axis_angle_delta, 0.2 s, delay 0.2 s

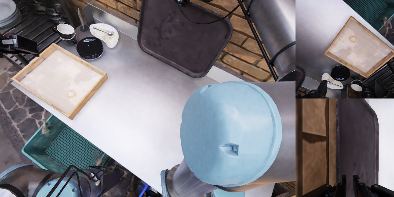R 680 -199 359, 31 -23 -92, -74 55 -38, 15. L 378 326 422, 48 2 -88, -2 100 1, 88. Camera 76 7 762, 41 -6 -91, -6 -100 3

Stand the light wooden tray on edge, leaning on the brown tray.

right position: -0.7 0.6 2.1; rotation: 0.18 -0.94 0.29 0.1; gripper: 1.6
left position: 1.9 0.0 -2.3; rotation: -0.19 0.46 0.87 4.4; gripper: 4.7
